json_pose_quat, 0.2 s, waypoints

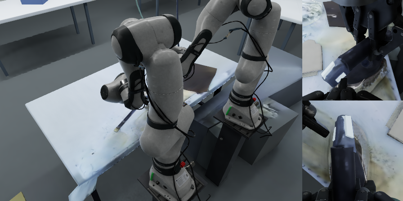R 336 -13 100, -2 -1 -100, 68 -73 0, 33. L 377 72 105, 1 -79 -61, -100 -2 0, 0. Camera -326 682 950, 55 -49 -68, -67 -74 0
{"right": {"position": [0.336, -0.013, 0.100], "rotation": [0.003, 0.930, 0.367, -0.010], "gripper": 0.033}, "left": {"position": [0.377, 0.072, 0.105], "rotation": [0.308, 0.641, -0.629, 0.314], "gripper": 0.000}}

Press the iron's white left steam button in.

{"right": {"position": [0.331, -0.011, 0.089], "rotation": [0.000, 0.933, 0.360, -0.001], "gripper": 0.000}, "left": {"position": [0.378, 0.072, 0.104], "rotation": [0.310, 0.639, -0.633, 0.309]}}
